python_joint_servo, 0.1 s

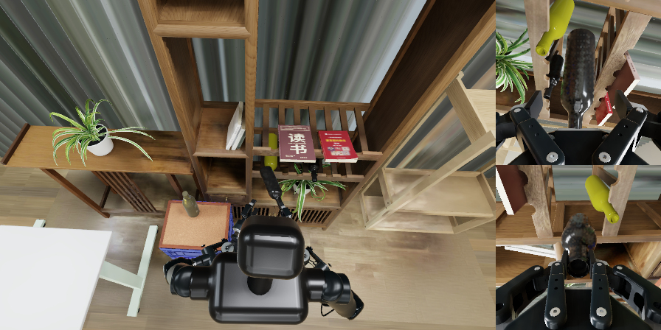R joints -9 -14 51 106 17 -1 19, 384 -112 -275, 94 35 -6, -6 -1 -100, 30. L joints -13 6 -25 -91 -29 -16 -31, 393 9 -289, 89 -45 0, 9 17 98, 87. Camera -111 30 897, 52 2 -85, 5 -100 0
right.servo_j([-0.152, -0.238, 0.886, 1.849, 0.294, -0.013, 0.339])
right.gripper.move(0.030)
left.servo_j([-0.220, 0.099, -0.438, -1.587, -0.503, -0.279, -0.535])
left.gripper.move(0.087)

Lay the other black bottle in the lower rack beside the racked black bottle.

right.servo_j([-0.186, -0.241, 0.928, 1.849, 0.291, 0.005, 0.400])
right.gripper.move(0.000)
left.servo_j([-0.128, 0.099, -0.500, -1.552, -0.550, -0.381, -0.505])
